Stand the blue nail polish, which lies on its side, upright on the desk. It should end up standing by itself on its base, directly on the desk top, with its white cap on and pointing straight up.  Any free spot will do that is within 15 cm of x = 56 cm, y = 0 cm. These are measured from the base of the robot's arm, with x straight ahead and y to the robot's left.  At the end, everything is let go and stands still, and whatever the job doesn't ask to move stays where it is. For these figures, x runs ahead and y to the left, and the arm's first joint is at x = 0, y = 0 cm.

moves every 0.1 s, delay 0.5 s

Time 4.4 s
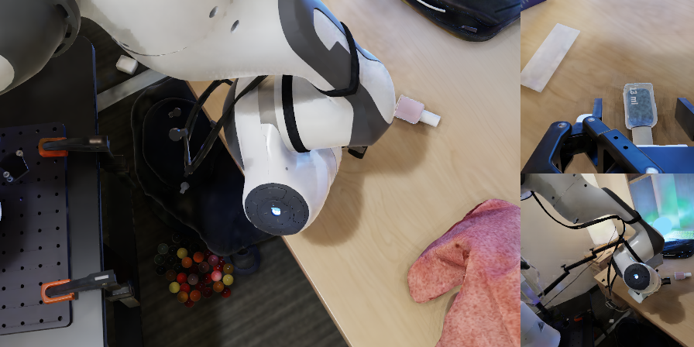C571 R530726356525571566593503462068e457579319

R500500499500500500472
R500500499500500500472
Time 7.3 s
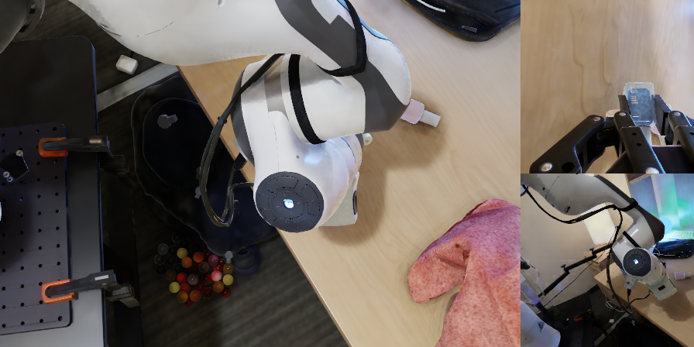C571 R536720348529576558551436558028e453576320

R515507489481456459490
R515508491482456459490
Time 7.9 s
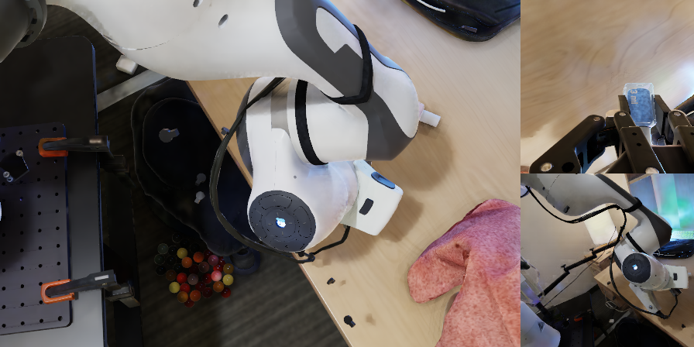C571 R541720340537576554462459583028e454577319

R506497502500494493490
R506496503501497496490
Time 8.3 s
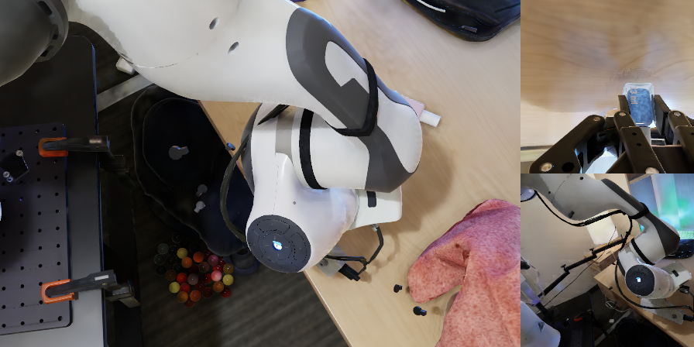C571 R543724337540573556424492565028e457580319

R503497501
R502498500
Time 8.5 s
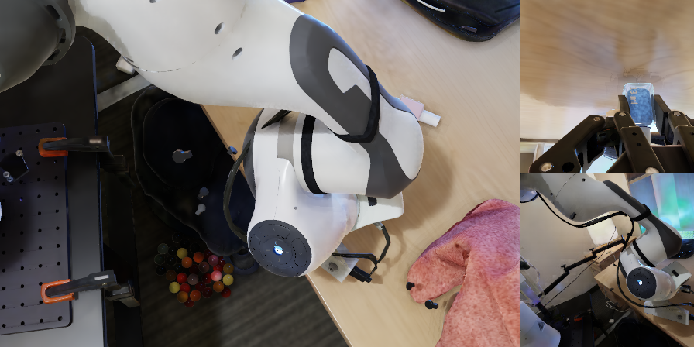C571 R544725336540573556420498560028e457580319

hold
hold
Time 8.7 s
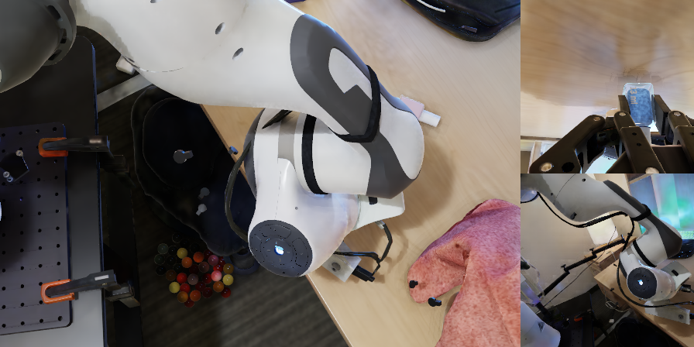C571 R544724336540572556419499559028e457580319

hold
hold
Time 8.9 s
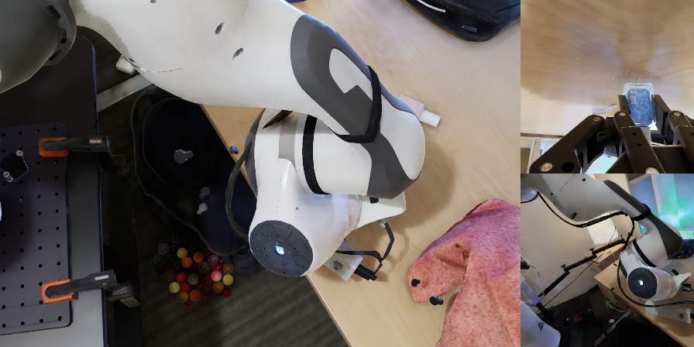C571 R545724337541572557419500559028e458580319

hold
R500503501
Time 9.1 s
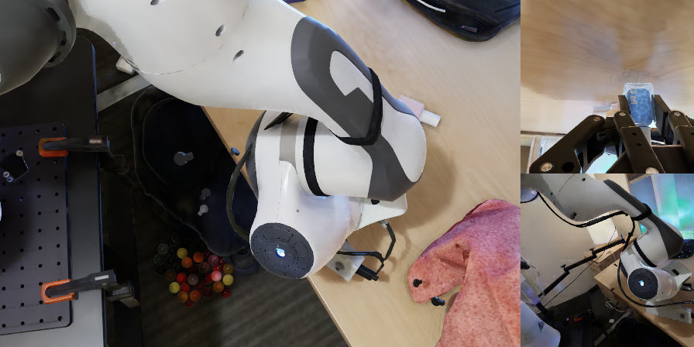C571 R545724337541571557419500558028e458580319

R500506501
R500507501
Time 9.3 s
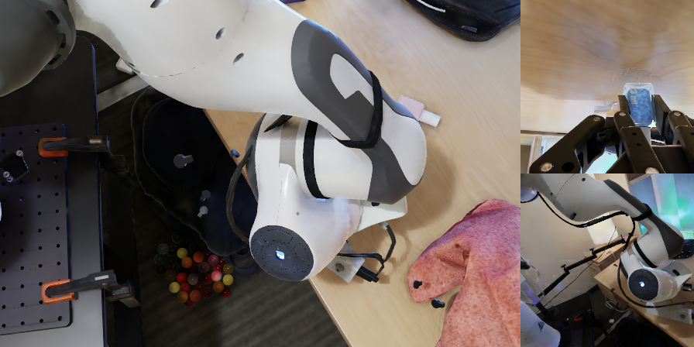C571 R545724337541571557419500558028e458581318

R500508501
R500509501
R501508501
R501508501
R501508501
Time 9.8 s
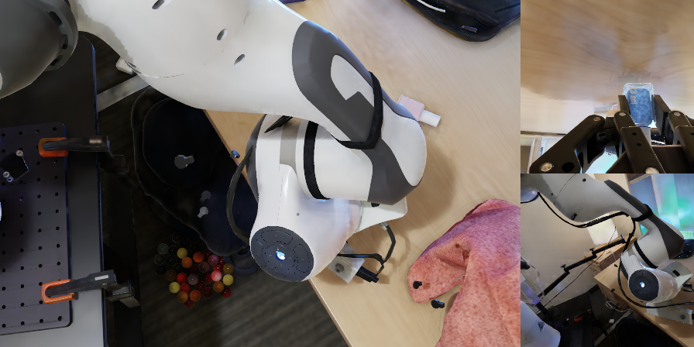C571 R545724337541571557419500558028e458581318

R501509501
R500511501
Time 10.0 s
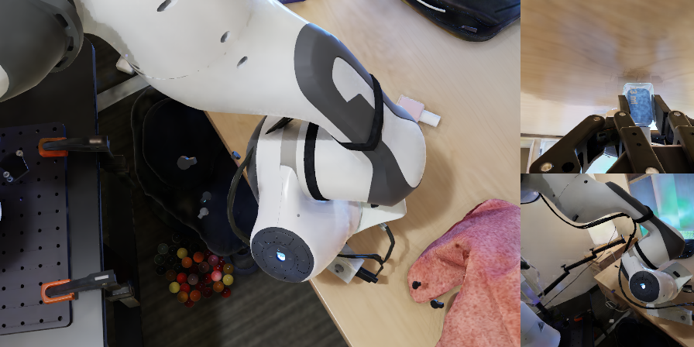C571 R545725337541571558419500558028e459582319

R500500500
R500500500500500500490
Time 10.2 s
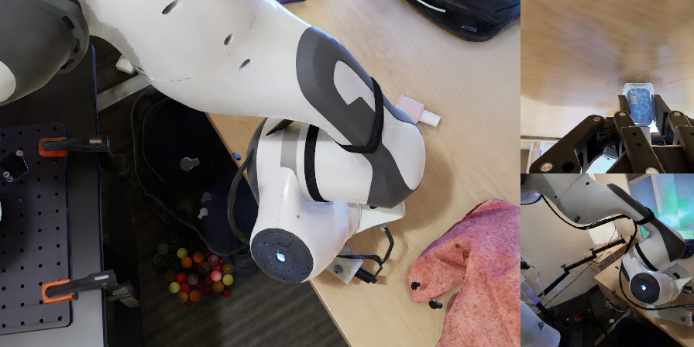C571 R545727337541571557419500558028e459582319

hold
hold
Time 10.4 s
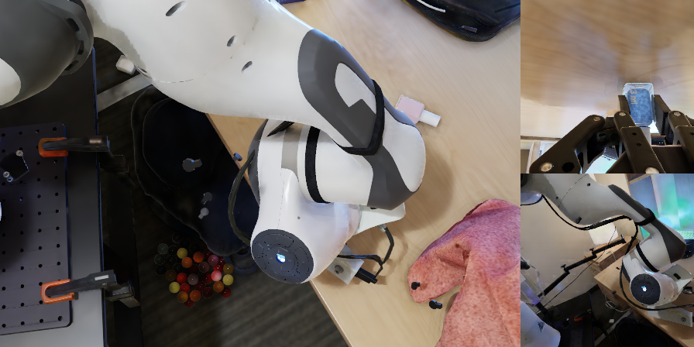C571 R545727337541571558419500558028e460583319

R499500500500500500531
R499500500500500500531
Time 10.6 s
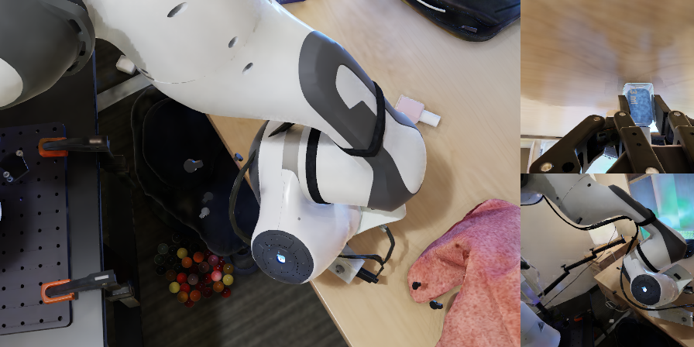C571 R546727337542570558419500558028e460583319

R499500500500500500531
R499500500500500500523
R499500500500500500514
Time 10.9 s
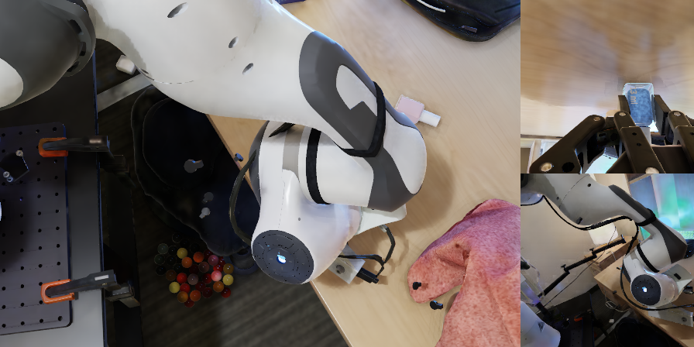C571 R546727337542570558419500558028e460583319

R499500500500500500506
hold
